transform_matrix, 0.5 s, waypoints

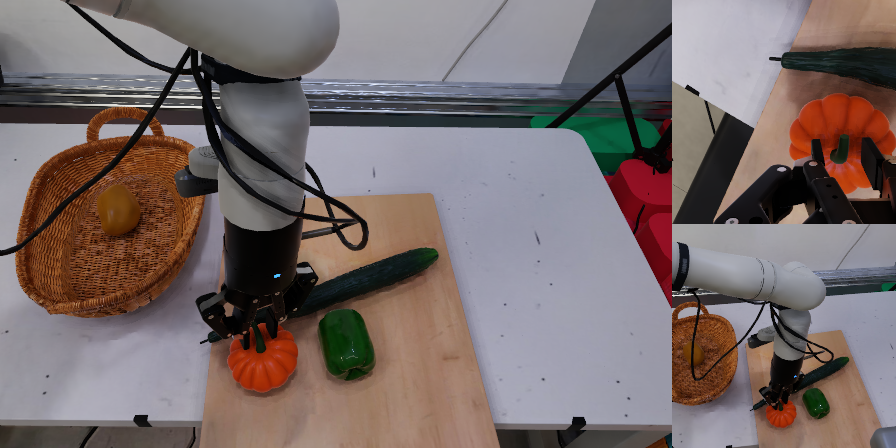R 345 11 99, -17 5 -98, 84 -51 -17, 33. Camera 149 -203 627, 57 31 -76, 49 -87 1
matrix: 0.511 0.843 -0.170 0.345 0.859 -0.510 0.049 0.011 -0.045 -0.171 -0.984 0.099; gripper: 0.033

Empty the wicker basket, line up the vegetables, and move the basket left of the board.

matrix: 0.522 0.840 -0.152 0.354 0.852 -0.521 0.045 0.026 -0.041 -0.153 -0.987 0.125; gripper: 0.088
